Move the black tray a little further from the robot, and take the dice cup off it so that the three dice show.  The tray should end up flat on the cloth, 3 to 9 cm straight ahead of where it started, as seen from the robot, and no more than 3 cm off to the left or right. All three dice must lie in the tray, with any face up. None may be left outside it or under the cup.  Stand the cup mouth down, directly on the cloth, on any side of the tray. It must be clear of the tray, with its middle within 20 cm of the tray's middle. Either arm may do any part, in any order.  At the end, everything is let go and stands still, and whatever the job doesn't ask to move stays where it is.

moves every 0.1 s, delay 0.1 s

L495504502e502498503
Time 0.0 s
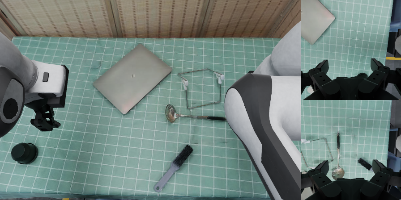C568 R561644300500600501497501400085e558560181 L434644300503600502503502400085e434561181

L481515507e508495511
L461531511500499501500e514489524
L443547511e517485537
L432555505500500501500e514485545
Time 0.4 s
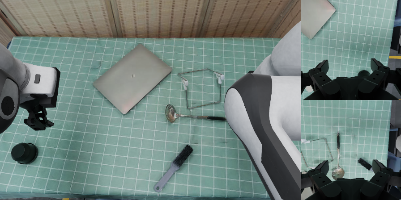C568 R561644300500600501497501400085e558560181 L420655302502600502505502400085e437558189

L425559494500500501500e507486550
L425561482499499501500e499489551
L431559471e491492548
L442554465e485495542
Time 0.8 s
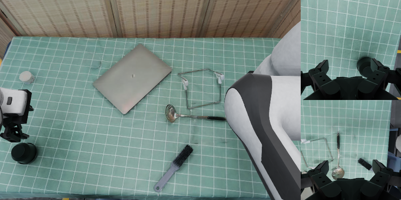C568 R561644300500600501497501400085e558560181 L389681295501600500506500400085e437553207

L454545463500501501500e483498533
L469533469e484500523
L483518482e490500513
L495506495e497500505
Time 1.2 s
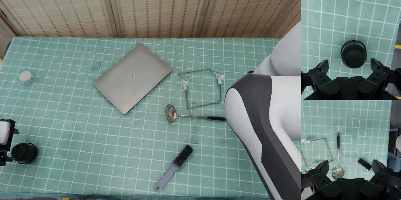C568 R561644300500600501497501400085e558560181 L375695281501600500505500400085e431552218

hold
hold
hold
hold
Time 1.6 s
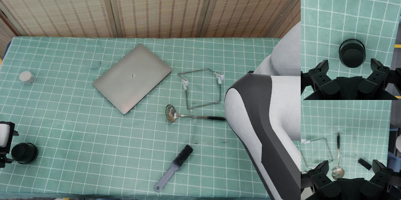C568 R561644300500600501497501400085e558560181 L375695282500600500505500400085e430552221

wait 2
L500510497
L500520493
L500527494
L499523498
L499517501
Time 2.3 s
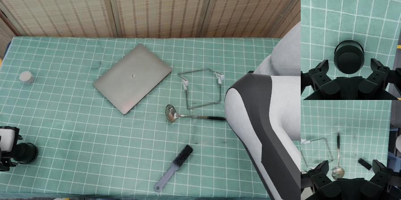C568 R561644300500600501497501400085e558560181 L375704280500600500505500400085e425553225

L500510500
L500508500
L500508501
L500510501
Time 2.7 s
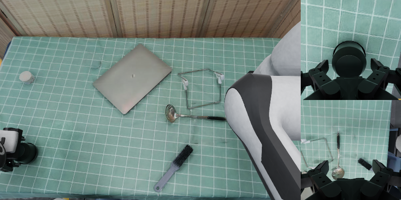C568 R561644300500600501497501400085e558560181 L375708279500600500505500400085e421554230

L500510501
L500507501
L500507501
L500508501
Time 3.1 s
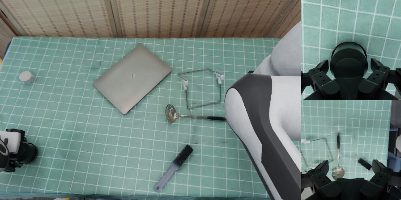C568 R561644300500600501497501400085e558560181 L375711279500600500505500400085e418555233

L500506501
L500502501500500500460
L500500501500500500460
L500500500500500500460
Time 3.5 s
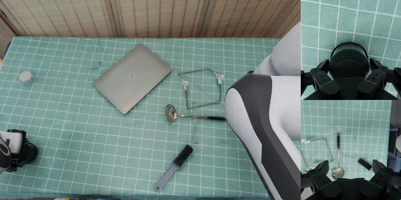C568 R561644300500600501497501400085e558560181 L375712280500600500505500400072e417556235

L501500500500500500460
L501500500500500500460
L501500500500500500460
L501500500500500500460
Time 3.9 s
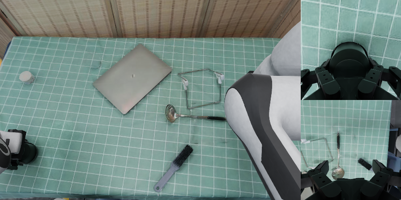C568 R561644300500600501497501400085e558560181 L375712280500600500505500400069e417556235

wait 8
L499500506
L499500512
L499500521
L498500523
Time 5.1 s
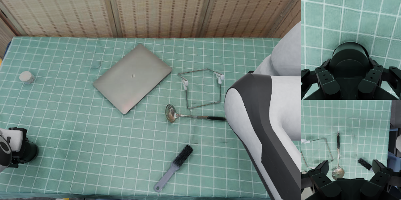C568 R561644300500600501497501400085e558560181 L375712284500600501505501400069e417556236

L498500520
L498500510
L498501508
L498500510
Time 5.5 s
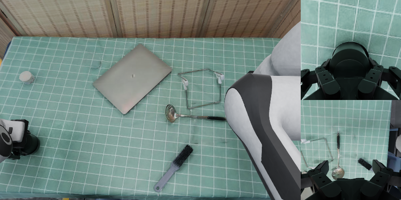C568 R561644300500600501497501400085e558560181 L375712289500600500505500400069e416557239

L498500512
L499500510
L498500507
L498500508
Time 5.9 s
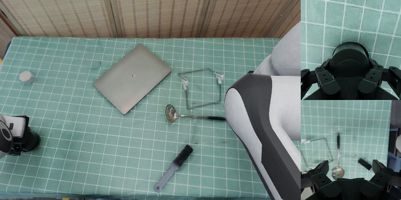C568 R561644300500600501497501400085e558560181 L375712293500600500505500400069e415558240

L498500509
L499501507
L499501503
hold
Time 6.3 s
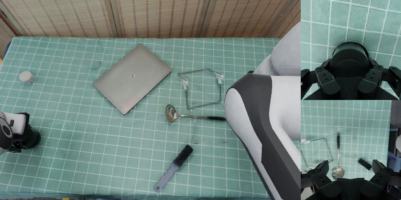C568 R561644300500600501497501400085e558560181 L375712295500600500505500400069e415558241

hold
hold
hold
hold
L499498500
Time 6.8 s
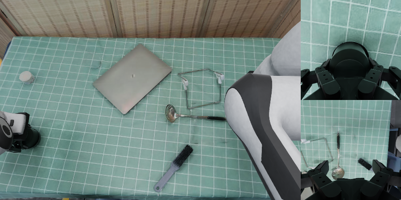C568 R561644300500600501497501400085e558560181 L374712295500600500505500400069e415558241

L500496499
L500485499
L501476499
L511471499
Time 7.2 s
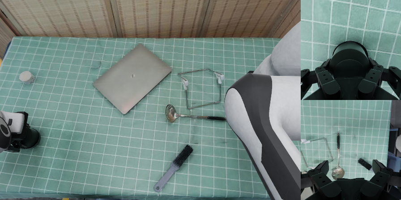C568 R561644300500600501497501400085e558560181 L374707295500600500505500400069e418557237

L522474499
L534484500
L537491501
L526498500
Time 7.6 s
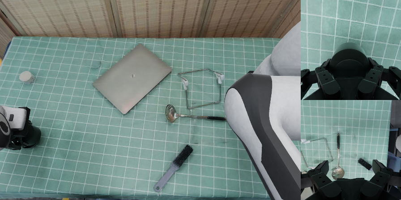C568 R561644300500600501497501400085e558560181 L385700295500600500505500400069e426554229

L525501501
L529503501
L528503501
L522508501
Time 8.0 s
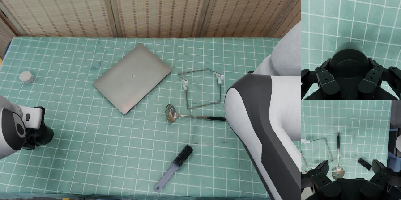C568 R561644300500600501497501400085e558560181 L397701296500600500505500400069e429553228

L515513500
L519516501
L513510502
L504508501
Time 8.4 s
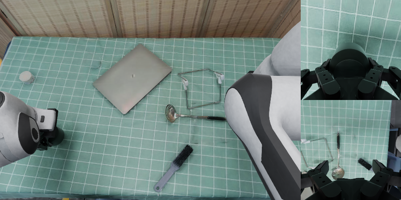C568 R561644300500600501497501400085e558560181 L403706296500600500505500400069e428554232

L500510500
L500512500
L499509501
L499506501
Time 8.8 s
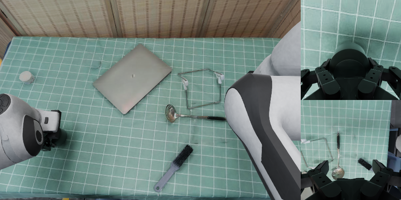C568 R561644300500600501497501400085e558560181 L403710296500600500505500400069e426555236

L500506500
L500507500
L500507500
L499504500
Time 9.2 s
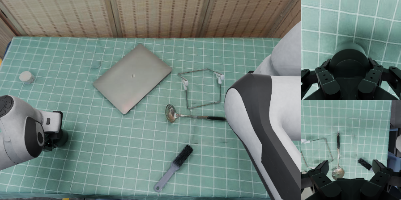C568 R561644300500600501497501400085e558560181 L403713296500600500505500400069e424556239

hold
hold
hold
L499500500500499500516
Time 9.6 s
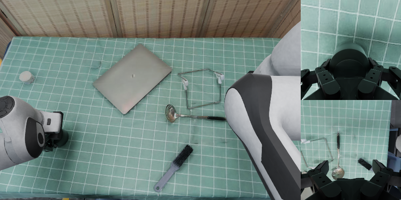C568 R561644300500600501497501400085e558560181 L403713296500600500505500400069e424556240

L500500500500500500516
L500500500500500500516
L500500501500500500510
hold
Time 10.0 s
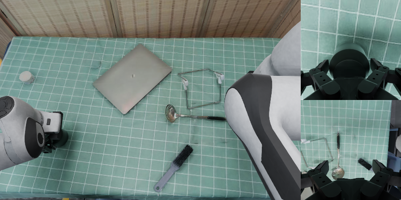C568 R561644300500600501497501400085e558560181 L403713296500600500506500400085e424556239

hold
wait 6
L500487499
L500473499
L499457499
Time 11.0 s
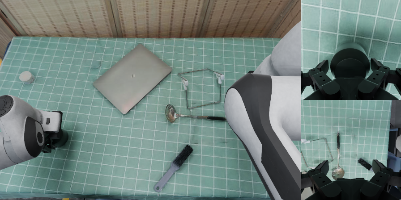C568 R561644300500600501497501400085e558560181 L402708297500600500506500400085e427555234

L497452498
L486454498
L476457498
L468466497
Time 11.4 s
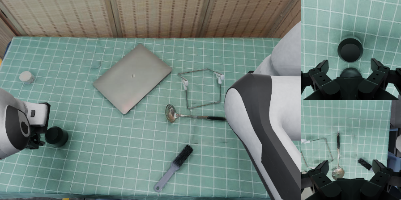C568 R561644300500600501497501400085e558560181 L397689296500600501506501400085e437552217

L467472497
L482486498
L495495499
L504502499
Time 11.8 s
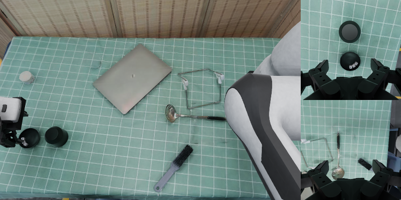C568 R561644300500600501497501400085e558560181 L389682296501600500506500400085e439553212

hold
hold
hold
hold
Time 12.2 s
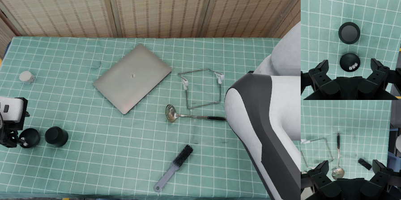C568 R561644300500600501497501400085e558560181 L389682296500600500506500400085e439553212

hold
hold
hold
hold
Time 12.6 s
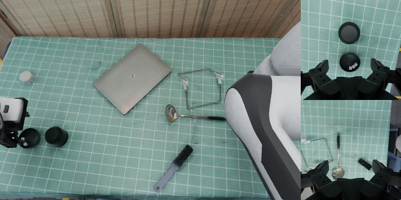C568 R561644300500600501497501400085e558560181 L389682296500600500506500400085e439553212

hold
hold
hold
hold
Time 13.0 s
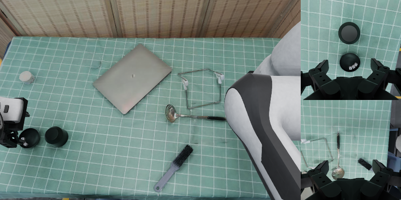C568 R561644300500600501497501400085e558560181 L389682296500600500506500400085e439553212

hold
hold
hold
hold
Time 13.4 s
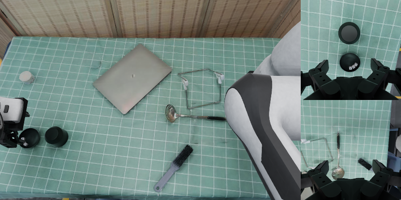C568 R561644300500600501497501400085e558560181 L389682296500600500506500400085e439553212

done
